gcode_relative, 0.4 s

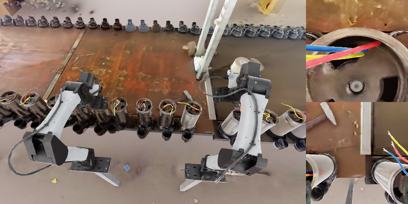R 278 -356 304, 47 0 -88, 1 -100 1, 98. L 267 294 178, 29 -2 -96, -2 -100 1, 98. Camera -182 -42 903, 56 4 -82, 7 -100 0

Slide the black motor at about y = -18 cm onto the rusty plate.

T2 G91 G1 X1.1 Y-0.3 Z-0.9 A0.0 B0.0 C0.0 S98.0
